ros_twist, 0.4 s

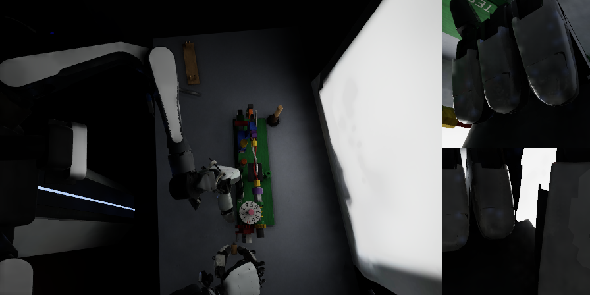R 387 -197 86, 8 86 -50, -99 10 1, 15, tips 34 92 68, 35 51 73, 22 72 5, 35 72 -11, 51 70 -24. L 404 -75 53, 63 -71 -31, 43 66 -62, 86, tips 29 -129 75, 34 -16 79, 19 -71 12, 34 -70 -2, 41 -78 -26. Camera 358 -130 866, 3 29 -96, 99 -11 0

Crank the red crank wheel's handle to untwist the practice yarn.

right_twist: {linear: {x: 0.004, y: -0.001, z: 0.023}, angular: {x: 0.00, y: 0.00, z: 0.00}}
right_gripper: {position: 0.000}
right_thumb: {thumb_x: 0.000, thumb_y: 0.000, thumb_z: 0.000}
right_index: {index_x: 0.000, index_y: 0.000, index_z: 0.000}
right_middle: {middle_x: 0.000, middle_y: 0.000, middle_z: 0.000}
right_ring: {ring_x: 0.000, ring_y: 0.000, ring_z: 0.000}
right_little: {little_x: 0.000, little_y: 0.000, little_z: 0.000}
left_twist: {linear: {x: -0.001, y: -0.001, z: 0.000}, angular: {x: 0.00, y: 0.00, z: 0.00}}
left_gripper: {position: 0.090}
left_thumb: {thumb_x: 0.000, thumb_y: 0.000, thumb_z: 0.000}
left_index: {index_x: 0.000, index_y: 0.000, index_z: 0.000}
left_middle: {middle_x: 0.000, middle_y: 0.000, middle_z: 0.000}
left_ring: {ring_x: 0.000, ring_y: 0.000, ring_z: 0.000}
left_little: {little_x: 0.000, little_y: 0.000, little_z: 0.000}
